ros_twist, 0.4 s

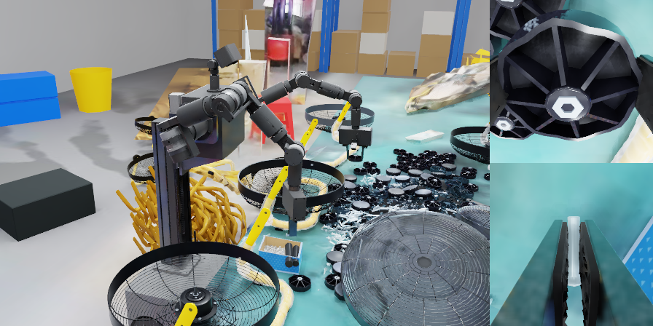R 497 -361 65, 1 -5 -100, 45 -89 5, 5. L 629 502 73, 5 15 -99, -100 7 -4, 63. Base. Head 0 60. Camera 786 -1783 849, -29 89 -34, 95 31 0

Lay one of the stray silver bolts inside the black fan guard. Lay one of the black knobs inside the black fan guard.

right_twist: {linear: {x: 0.003, y: 0.028, z: 0.036}, angular: {x: 0.00, y: 0.04, z: -0.23}}
right_gripper: {position: 0.000}
left_twist: {linear: {x: -0.010, y: -0.032, z: 0.037}, angular: {x: 0.01, y: 0.04, z: -0.01}}
left_gripper: {position: 0.023}
cmd_vel: {linear: {x: 0.000, y: 0.000}, angular: {z: 0.000}}
head: {pan: 0.00, tilt: 0.00}
